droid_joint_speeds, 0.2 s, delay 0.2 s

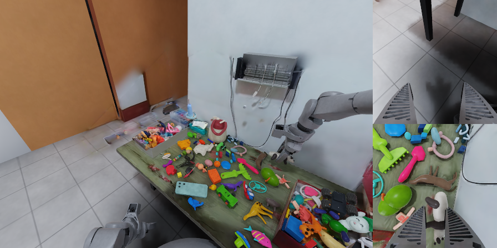R joints 55 -51 -142 -68 50 -22 39, 620 -464 89, 26 -2 -97, 86 -45 24, 46. L joints 71 2 -2 -107 -1 57 -2, 403 249 -169, 48 0 -88, 0 -100 0, 119. Base. Camera 40 24 670, 84 0 -54, 0 -100 0

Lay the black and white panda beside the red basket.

[0.19, -0.29, -0.01, -0.28, 0.36, -0.67, -0.30, 0.66, 0.00, 0.00, 0.00, 0.00, 0.00, 0.00, 0.00, 0.01, 0.000, 0.000, 0.00]
